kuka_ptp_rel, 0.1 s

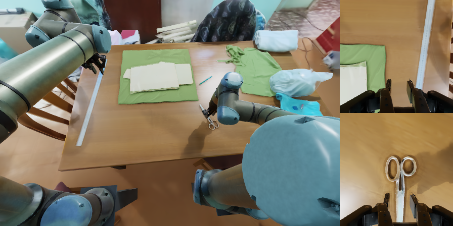R joints 74 -86 136 -141 -90 -38, 402 -282 33, 0 0 -100, -38 92 0, 38. L joints 78 -74 91 -108 -90 -12, 607 304 200, 0 0 -100, -1 100 0, 31. Camera 73 0 757, 44 -7 -90, -8 -100 3

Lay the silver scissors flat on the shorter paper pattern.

R: PTP_REL {A1 0.00, A2 0.21, A3 0.10, A4 -0.30, A5 0.00, A6 0.00}
